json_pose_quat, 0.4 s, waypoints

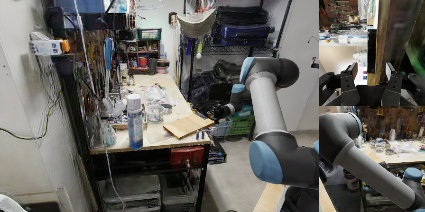R 544 -275 10, 20 98 0, 0 0 -100, 53. Camera 72 615 560, 64 -63 -44, -71 -71 -1
{"arm": {"position": [0.544, -0.275, 0.010], "rotation": [0.705, -0.702, 0.072, -0.073], "gripper": 0.053}}

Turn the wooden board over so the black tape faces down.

{"arm": {"position": [0.552, -0.233, 0.012], "rotation": [0.704, -0.703, 0.071, -0.074], "gripper": 0.052}}
